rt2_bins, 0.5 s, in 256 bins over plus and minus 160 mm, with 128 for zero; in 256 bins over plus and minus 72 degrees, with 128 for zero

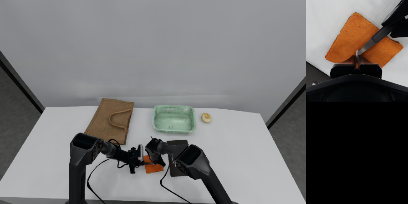R 306 3 19, 3 -4 -100, 67 74 -1, 4. L 289 86 37, 9 -61 -78, 99 9 4, 13. Camera -89 -12 989, 67 4 -74, 4 -100 -2

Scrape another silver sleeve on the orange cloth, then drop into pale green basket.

0 128 128 128 128 128 128 255 127 129 122 129 130 128 255
